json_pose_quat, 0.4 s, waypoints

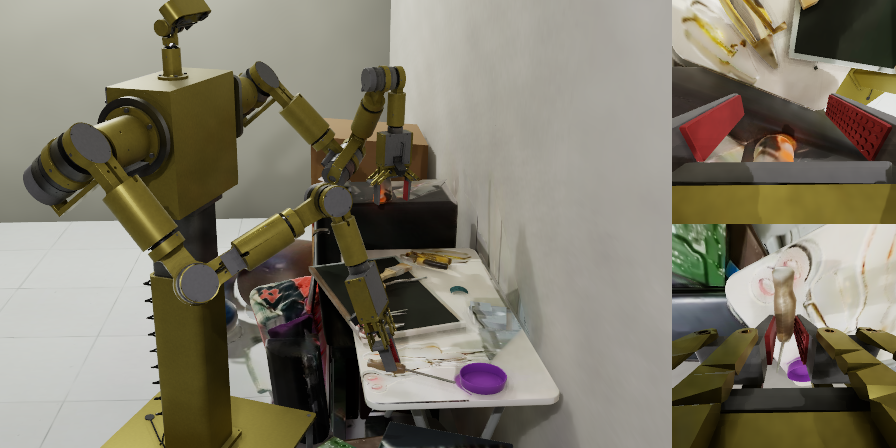R 608 -247 53, 34 1 -94, -4 100 0, 19. L 413 425 156, -2 -1 -100, -70 -71 2, 83. Camera 983 -1618 864, -32 88 -34, 94 34 0
{"right": {"position": [0.608, -0.247, 0.053], "rotation": [0.172, -0.021, 0.985, 0.003], "gripper": 0.019}, "left": {"position": [0.413, 0.425, 0.156], "rotation": [0.008, 0.925, -0.379, -0.008], "gripper": 0.083}}

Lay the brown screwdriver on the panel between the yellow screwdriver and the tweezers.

{"right": {"position": [0.608, -0.247, 0.063], "rotation": [0.174, -0.027, 0.984, 0.004], "gripper": 0.000}, "left": {"position": [0.410, 0.425, 0.154], "rotation": [0.008, 0.925, -0.379, -0.009]}}
